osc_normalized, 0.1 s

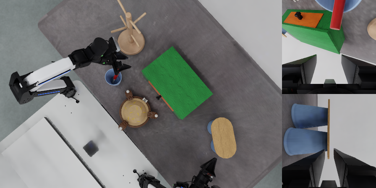R 316 -429 112, 97 23 -2, 2 0 100, 20. L 307 179 180, 61 -54 -59, 35 84 -41, 51. Camera 176 -70 1286, 7 9 -99, 75 -66 0

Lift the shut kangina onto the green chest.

[-0.057, 0.066, -0.001, -0.029, 0.021, 0.072, 0.55, 0.000, 0.000, 0.000, 0.000, 0.000, 0.000, -0.14]
